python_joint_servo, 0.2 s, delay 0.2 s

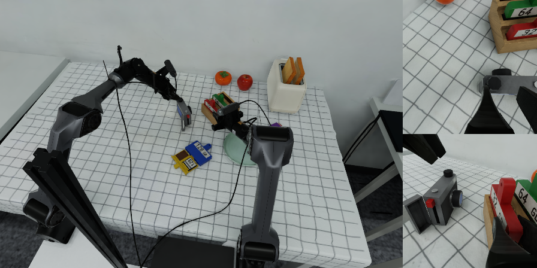R joints 2 127 -65 -50 -53 25, 510 -138 70, 72 65 -26, 67 -74 1, 21. L joints -15 137 -128 -30 58 52, 543 50 120, 33 -52 -78, -85 -53 -1, 36. Camera -158 -172 766, 61 9 -78, 16 -99 1
right.servo_j([0.036, 2.216, -1.126, -0.870, -0.927, 0.444])
right.gripper.move(0.021)
left.servo_j([-0.261, 2.382, -2.234, -0.530, 1.011, 0.904])
left.gripper.move(0.036)

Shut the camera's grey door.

right.servo_j([-0.028, 2.125, -0.998, -0.924, -0.970, 0.441])
left.servo_j([-0.271, 2.450, -2.281, -0.558, 0.974, 0.906])
left.gripper.move(0.037)
